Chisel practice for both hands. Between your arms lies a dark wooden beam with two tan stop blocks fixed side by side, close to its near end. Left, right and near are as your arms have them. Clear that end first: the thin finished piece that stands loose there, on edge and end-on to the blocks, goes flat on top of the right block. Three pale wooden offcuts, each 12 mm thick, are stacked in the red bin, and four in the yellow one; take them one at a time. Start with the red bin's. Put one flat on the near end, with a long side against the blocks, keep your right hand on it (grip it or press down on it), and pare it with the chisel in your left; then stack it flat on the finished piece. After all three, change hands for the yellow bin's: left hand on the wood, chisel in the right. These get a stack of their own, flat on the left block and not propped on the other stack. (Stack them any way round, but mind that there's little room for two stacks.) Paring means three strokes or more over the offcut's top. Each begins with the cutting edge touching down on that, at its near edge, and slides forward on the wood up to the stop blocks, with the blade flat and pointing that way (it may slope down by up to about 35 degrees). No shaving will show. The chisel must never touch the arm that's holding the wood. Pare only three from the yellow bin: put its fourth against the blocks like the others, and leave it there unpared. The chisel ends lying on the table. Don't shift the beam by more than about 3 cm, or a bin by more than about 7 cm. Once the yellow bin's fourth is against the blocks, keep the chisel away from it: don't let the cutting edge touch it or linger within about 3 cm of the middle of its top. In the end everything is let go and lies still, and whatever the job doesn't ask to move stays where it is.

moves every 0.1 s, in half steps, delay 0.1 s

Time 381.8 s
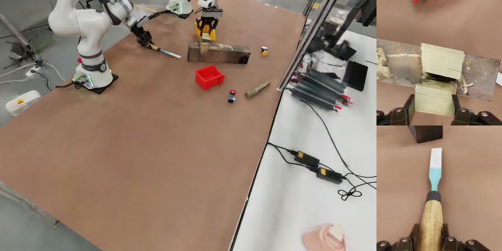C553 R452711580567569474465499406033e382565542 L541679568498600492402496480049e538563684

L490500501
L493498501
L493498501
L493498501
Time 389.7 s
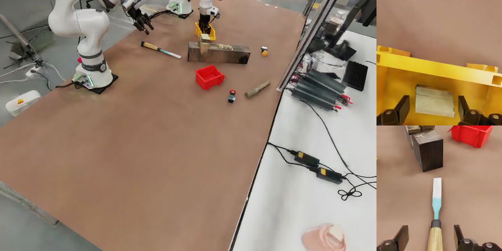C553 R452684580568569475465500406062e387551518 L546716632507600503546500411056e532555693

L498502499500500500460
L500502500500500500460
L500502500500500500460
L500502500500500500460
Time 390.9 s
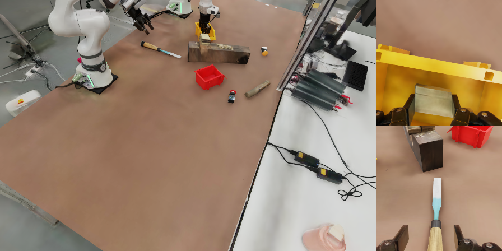C553 R452684580568569475465500406062e387551518 L547710630507600503545499411049e525552697

L489388492502506501490
L474404472499510502490
L466446450500510504490
L470474443501508503490
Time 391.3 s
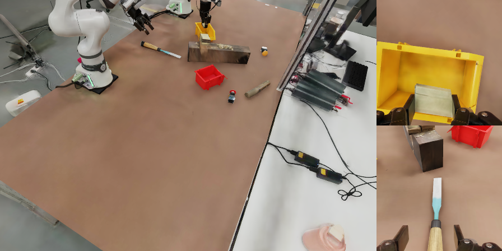C553 R452684580568569475465500406062e387551518 L543690625507600502540499408049e510547705

L469492440501508503490
L481496464
L483490468502504501490
L477488455502506501490
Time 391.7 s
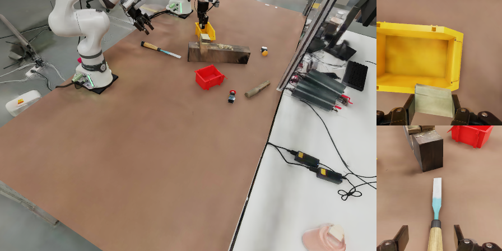C553 R452684580568569475465500406062e387551518 L537688614506600501535499406049e514548701

L463486434502508501490
L480494462
L484494466500504500490
L478490456500506500490
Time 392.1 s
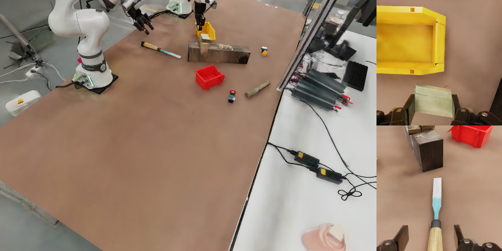C553 R452684580568569475465500406062e387551518 L533687606505600501532500405049e518550697

L464484432500508500490
L480492462
L489494462502504501490
L487494452502506501490
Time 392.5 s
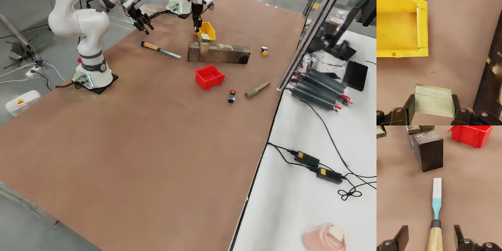C553 R452684580568569475465500406062e387551518 L528685596505600501528499404049e522553692

L473490428502508501490
L486494458
L496496461500504500490
L498496449500506500490
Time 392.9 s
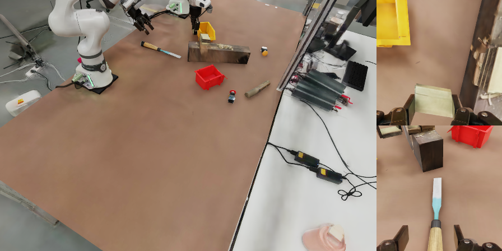C553 R452684580568569475465500406062e387551518 L525683583504600501523500403049e526558684

L492498423499508502490
L495502454
L504500463
L508496465501502498490
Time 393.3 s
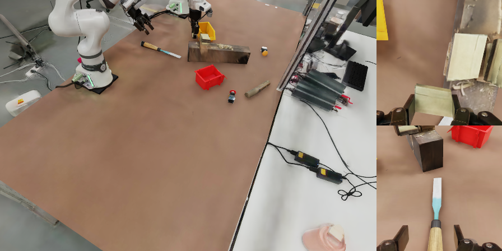C553 R452684580568569475465500406061e387551518 L524684574503600500521500402049e529563678

L503498454
L502504462
L504502472500502500490
L503498479
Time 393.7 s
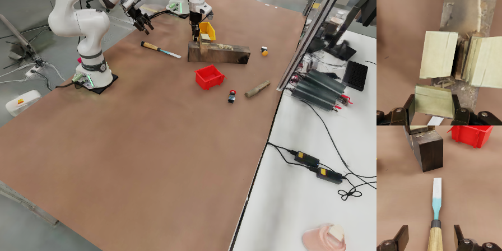C553 R452684580568569475465500406061e387551518 L525684566504600500520500402049e530567674

L500498488
L501498489
L504498489
L503498486502502501490
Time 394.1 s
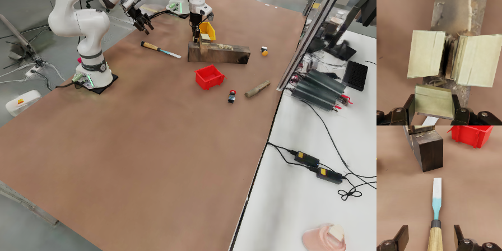C553 R452684580568569475465500406061e387551518 L525684563504600500519499402049e531569671

L500500487
L501500485
L501498489
L500498496
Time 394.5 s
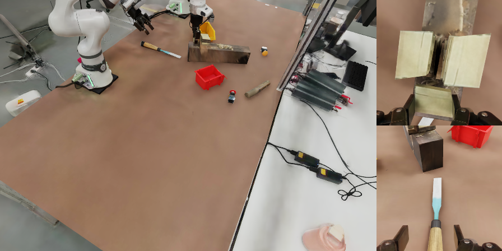C553 R452684580568569475465500406061e387551518 L526685560503600501519500402049e531570670

hold
L501496503
L501496503
hold
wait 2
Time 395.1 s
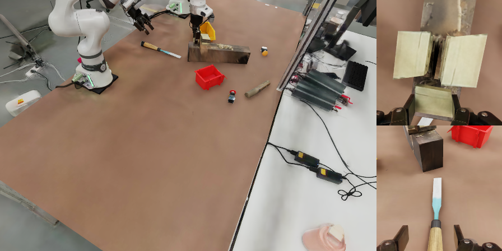C553 R452684580568569475465500406061e387551518 L526684560503600501518500402049e531571669

hold
L502508501
L504518500500498500490
L504516497
L506514494
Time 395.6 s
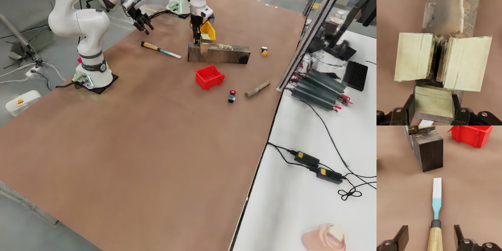C553 R452684580568569475465500406061e387551518 L526687561503600501519501402049e531571669

L509510496498498499490
L512512495
L507512495
L505512496
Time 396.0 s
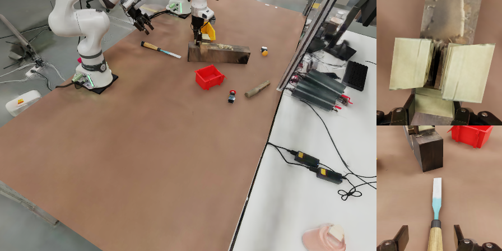C553 R452684580568569475465500406061e387551518 L528688561503600501520500402049e532572669

L506512497
L506512497
L506512497
L506508497
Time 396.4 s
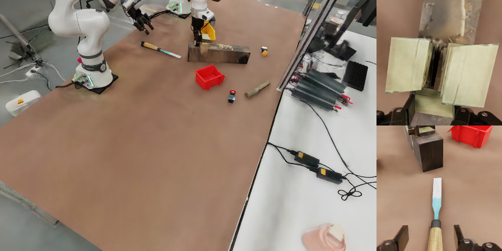C553 R452684580568569475465500406061e387551518 L528690560503600501520500402049e532573668

L506506497
L506506497
L506506497
L508504498
L508502498
